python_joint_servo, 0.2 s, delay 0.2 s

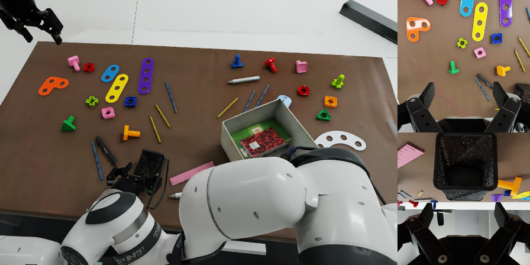R joints 51 27 33 -105 -74 102 -52, 297 173 93, 81 -14 -57, 16 99 -2, 88. L joints -1 -1 4 -92 -1 93 9, 558 464 340, 3 -1 -100, -7 -100 1, 87. Camera -8 -38 847, 51 6 -86, 9 -100 -2
right.servo_j([0.883, 0.478, 0.578, -1.841, -1.288, 1.782, -0.914])
right.gripper.move(0.088)
left.servo_j([-0.022, -0.011, 0.061, -1.599, -0.015, 1.622, 0.159])
left.gripper.move(0.087)

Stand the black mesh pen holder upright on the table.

right.servo_j([0.896, 0.563, 0.552, -1.824, -1.342, 1.797, -0.846])
